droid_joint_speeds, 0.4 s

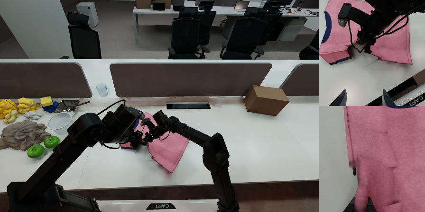R joints 38 122 102 -39 -27 -2, 362 82 102, 3 64 -77, 74 -53 -41, 12. L joints -52 80 112 -87 -15 -18, 226 111 353, 50 -27 -83, -47 -88 0, 37. Camera -98 27 856, 70 -3 -71, -2 -100 3

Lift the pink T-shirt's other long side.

[-0.40, 0.51, 0.56, -0.38, -0.65, -0.14, 1.00, 0.00, 0.00, 0.00, 0.00, 0.00, 0.00, 0.57]
